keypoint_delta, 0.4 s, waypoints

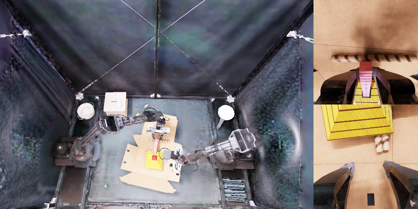R 113 1202 171, -43 90 9, 20 0 98, 44. L 21 1214 306, -7 89 -45, 99 2 -12, 21. Camera 1250, 2 90 43, 100 -2 0

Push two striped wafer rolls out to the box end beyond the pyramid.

R500500500499500496501500504 L501472469482506517523507512
